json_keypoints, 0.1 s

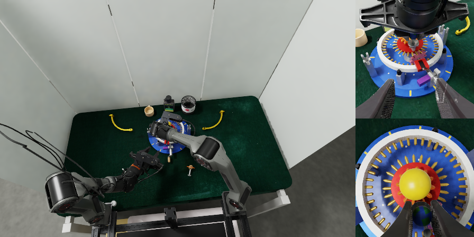R 376 -16 117, 46 -18 -87, -39 -92 -2, 19. L 238 59 163, 79 -44 -42, -49 -87 -1, 43. Camera -141 -42 1051, 53 -3 -85, -8 -100 -1
{"right": {"points": [321.7, 4.8, 221.9, 383.9, 1.7, 117.5, 368.8, -34.2, 116.8]}, "left": {"points": [143.2, 112.5, 213.4, 222.7, 32.0, 162.6, 253.7, 86.9, 163.3]}}

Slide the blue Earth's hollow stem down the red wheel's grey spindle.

{"right": {"points": [321.7, 4.8, 221.5, 381.9, -3.1, 117.0, 370.8, -29.4, 116.5]}, "left": {"points": [143.1, 112.3, 213.5, 222.3, 31.2, 162.6, 253.9, 87.1, 163.3]}}
